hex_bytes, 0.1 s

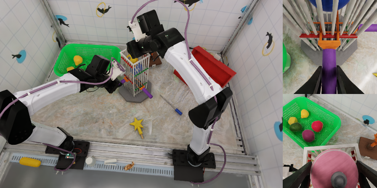R -19 499 543, -43 68 59, 81 1 58, 59. L -96 671 471, 50 75 42, 64 0 -77, 18. Camera 829, 2 85 52, 100 -2 0

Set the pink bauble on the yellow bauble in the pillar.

7D28008147F97DE7F9675800800800800800800FF0
